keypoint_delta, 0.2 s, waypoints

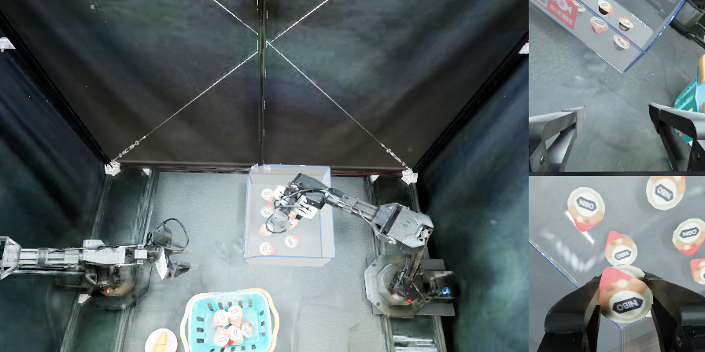R 115 1136 433, -3 100 -8, -80 2 59, 31. L -220 1123 276, 84 53 13, 40 -44 -81, 62. Camera 1238, 1 89 46, 100 -1 0

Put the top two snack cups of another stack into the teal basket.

R498420491487503507503499506 L500500500500500500500500500
